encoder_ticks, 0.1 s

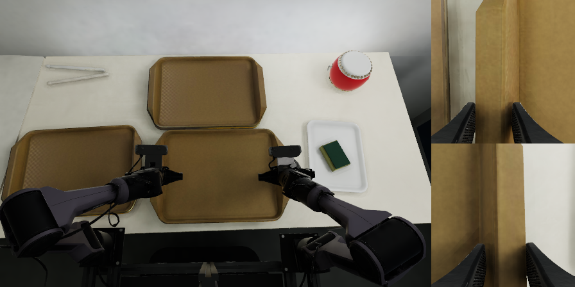R joints 21 83 -23 -47 20 67, 237 -242 77, 43 -9 -90, 6 -99 12, 32. L joints -55 88 -36 37 40 -82, 215 161 80, 37 13 -92, 6 -99 -11, 31. Camera -12 -13 942, 36 -1 -93, 3 -100 2
2286,2988,1789,1514,2271,2808,32,1425,3052,1638,2465,2506,1115,31

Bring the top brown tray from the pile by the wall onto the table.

2292,3041,1812,1375,2240,2959,1,1414,3094,1665,2506,2473,1053,1
